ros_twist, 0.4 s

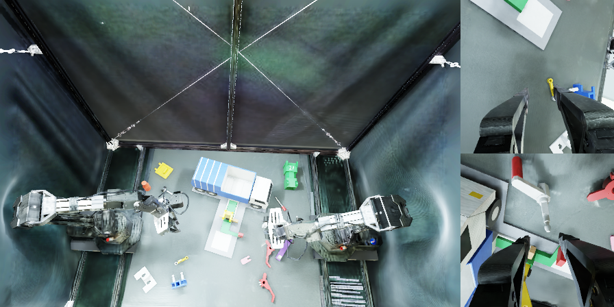R 22 -166 99, 25 22 -94, -96 -6 -27, 31. L -5 191 159, -22 -56 -80, -87 -25 42, 28. Camera -218 11 1257, 44 -2 -90, 3 -100 3

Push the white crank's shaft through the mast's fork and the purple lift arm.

right_twist: {linear: {x: -0.002, y: -0.024, z: -0.019}, angular: {x: -0.02, y: -0.08, z: 0.06}}
right_gripper: {position: 0.032}
left_twist: {linear: {x: 0.000, y: 0.000, z: 0.000}, angular: {x: 0.00, y: 0.00, z: 0.00}}
left_gripper: {position: 0.029}
